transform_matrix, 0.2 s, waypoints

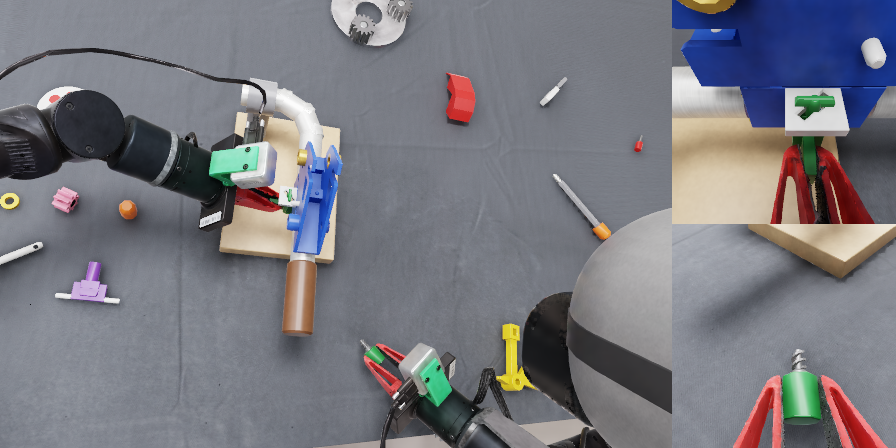R 184 -25 37, 68 52 -52, 60 -80 -1, 17. L 382 116 108, -14 -84 -53, -99 16 0, 6. Camera 153 198 700, 31 -25 -92, -10 -97 24
right matrix: 0.415 0.605 0.679 0.184 0.310 -0.796 0.519 -0.025 0.855 -0.005 -0.518 0.037; gripper: 0.017
left matrix: -0.082 -0.987 -0.136 0.382 -0.523 0.159 -0.838 0.116 0.848 0.002 -0.529 0.108; gripper: 0.006

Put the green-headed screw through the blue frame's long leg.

right matrix: 0.416 0.608 0.676 0.184 0.305 -0.794 0.526 -0.025 0.856 -0.013 -0.516 0.053; gripper: 0.000
left matrix: -0.081 -0.987 -0.136 0.381 -0.522 0.158 -0.838 0.116 0.849 0.003 -0.528 0.106; gripper: 0.000
